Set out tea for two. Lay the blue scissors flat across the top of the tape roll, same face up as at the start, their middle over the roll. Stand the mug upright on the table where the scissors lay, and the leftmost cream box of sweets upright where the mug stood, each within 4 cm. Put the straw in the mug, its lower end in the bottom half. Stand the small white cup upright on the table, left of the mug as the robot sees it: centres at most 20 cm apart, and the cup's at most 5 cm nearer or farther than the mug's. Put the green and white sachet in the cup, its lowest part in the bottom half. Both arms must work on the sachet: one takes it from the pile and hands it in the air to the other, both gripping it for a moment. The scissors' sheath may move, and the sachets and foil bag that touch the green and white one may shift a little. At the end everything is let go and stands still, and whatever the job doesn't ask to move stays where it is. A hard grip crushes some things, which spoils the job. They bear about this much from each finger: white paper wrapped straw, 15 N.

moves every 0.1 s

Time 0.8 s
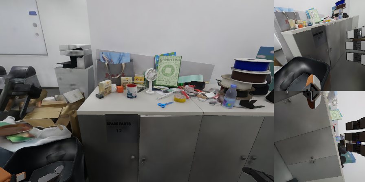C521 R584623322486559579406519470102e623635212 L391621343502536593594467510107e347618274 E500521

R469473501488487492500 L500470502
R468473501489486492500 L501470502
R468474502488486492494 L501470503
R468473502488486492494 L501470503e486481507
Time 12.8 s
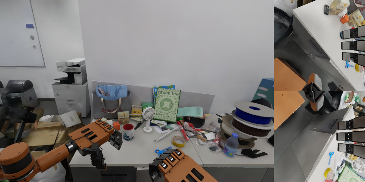C521 R527634327495600505476503403073e610644218 L463629364497599489489510599092e344583295 E500521

B519496499
B519496500
B519497499
B520497499
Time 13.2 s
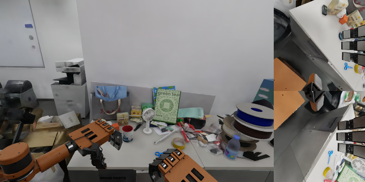C521 R530633330495600505476503403073e614643222 L466628367497599489489510599092e347582298 E500521

B520497500
B520496500
B520496499
B520496499
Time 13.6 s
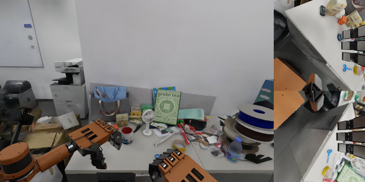C521 R528637329495600505476503403073e611646220 L464631366497599489489510599092e345585297 E500521

B520496499
B520497500
B519497500
B519497500
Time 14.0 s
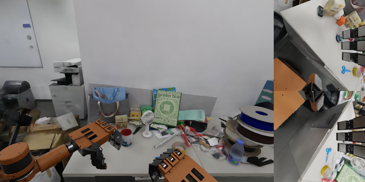C521 R526635329495600505475503403073e608645219 L462630367497599489490510599092e342584299 E500521

B519496499
B520496499
B520496500
B520497500
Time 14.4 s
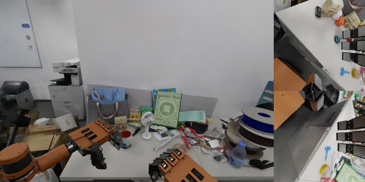C521 R527632330495600505476503403073e611642221 L463627367497599489489510599092e344581298 E500521

B520497499
B520497499
B519496499
B519496500
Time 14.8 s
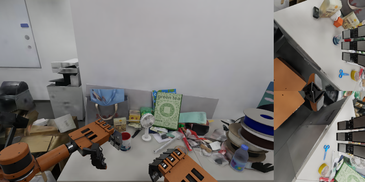C521 R527635331495600505476503403073e611645223 L463630368497599489489510599092e344584299 E500521

B519496500
B520497499
B520497499
B520497500
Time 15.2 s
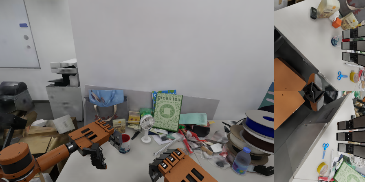C521 R528633330495600505476503403073e612643222 L463628367497599489489510599092e345582297 E500521

B520496500
B520496499
B520496499
B520497500
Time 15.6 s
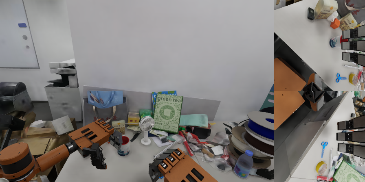C521 R526635328495600505477503403073e610644220 L461630364497599489488510599092e343584294 E500521

B520497500
B519497500
B519496499
B519496499
